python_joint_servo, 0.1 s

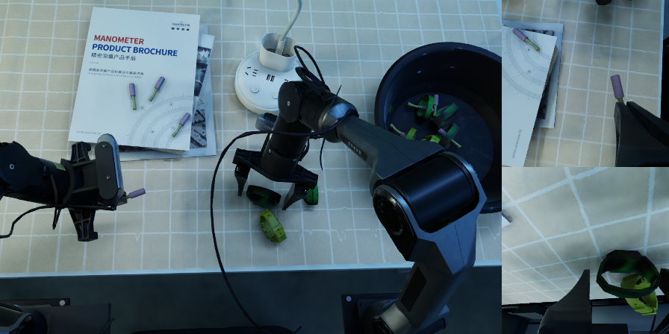R joints 28 112 -66 22 67 31, 221 -98 30, -41 18 -90, -30 -95 -5, 76. L joints -19 72 -36 -33 50 86, 193 145 107, 8 -49 -87, -99 -16 0, 5. Camera 5 -1 851, 31 -8 -95, -1 -100 9
right.servo_j([0.483, 1.960, -1.158, 0.384, 1.167, 0.537])
right.gripper.move(0.076)
left.servo_j([-0.336, 1.253, -0.633, -0.576, 0.868, 1.496])
left.gripper.move(0.005)

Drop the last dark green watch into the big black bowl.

right.servo_j([0.481, 1.964, -1.158, 0.395, 1.162, 0.534])
right.gripper.move(0.072)
left.servo_j([-0.337, 1.268, -0.644, -0.573, 0.870, 1.489])
left.gripper.move(0.000)
